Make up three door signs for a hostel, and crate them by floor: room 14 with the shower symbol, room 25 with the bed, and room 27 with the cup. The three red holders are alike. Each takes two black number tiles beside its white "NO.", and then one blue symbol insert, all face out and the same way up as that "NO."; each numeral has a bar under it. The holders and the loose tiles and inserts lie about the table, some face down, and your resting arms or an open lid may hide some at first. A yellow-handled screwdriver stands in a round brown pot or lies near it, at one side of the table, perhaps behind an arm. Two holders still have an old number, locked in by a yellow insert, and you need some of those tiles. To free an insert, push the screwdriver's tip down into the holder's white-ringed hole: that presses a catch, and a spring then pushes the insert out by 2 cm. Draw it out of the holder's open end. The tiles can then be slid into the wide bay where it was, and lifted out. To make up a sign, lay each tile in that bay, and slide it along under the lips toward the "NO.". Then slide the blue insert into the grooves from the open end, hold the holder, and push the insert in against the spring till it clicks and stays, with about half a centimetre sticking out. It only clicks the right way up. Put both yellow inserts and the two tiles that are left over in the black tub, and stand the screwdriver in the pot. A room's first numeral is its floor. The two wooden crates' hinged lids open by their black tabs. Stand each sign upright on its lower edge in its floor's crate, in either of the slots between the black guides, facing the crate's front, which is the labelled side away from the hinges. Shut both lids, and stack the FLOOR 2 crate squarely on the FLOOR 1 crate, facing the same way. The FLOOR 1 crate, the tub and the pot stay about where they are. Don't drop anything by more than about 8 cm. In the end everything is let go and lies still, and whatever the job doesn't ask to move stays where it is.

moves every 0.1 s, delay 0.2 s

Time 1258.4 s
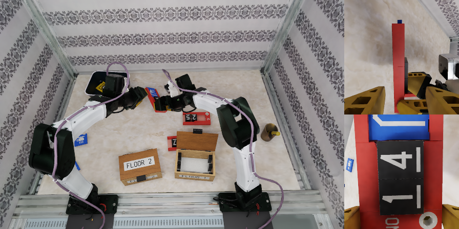C556 R480699389423562514561567543070 L464681392554561558566426517038

R497493494 L491501492
R496493496 L498503494
R494492497503499500490 L502507495499503502500
R492494497503499500490 L504509497499503502500
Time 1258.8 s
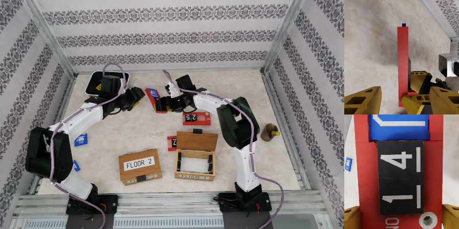C556 R481700388423562513561567542070 L461681391553561558566426517044

R492495497503499500490 L505510498499503502500
R493496498 L504511499499502502500
R495496499 L503510499
R497496500 L503510499
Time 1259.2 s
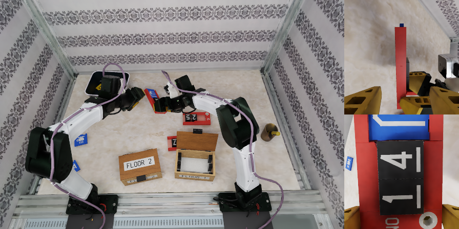C556 R479700388422562513561567543070 L461681391553561558566426517044

R497497500 L503509499
R497497499 L503509499
R498497500 L503509499
R499497500 L503508498
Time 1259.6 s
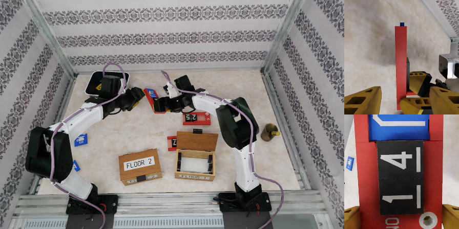C556 R479700388422562513560567544070 L461681391553561558566427517044

R500497501 L502506498
R501497501 L500504499
R501497501 L499503499
R500497500 L499503499
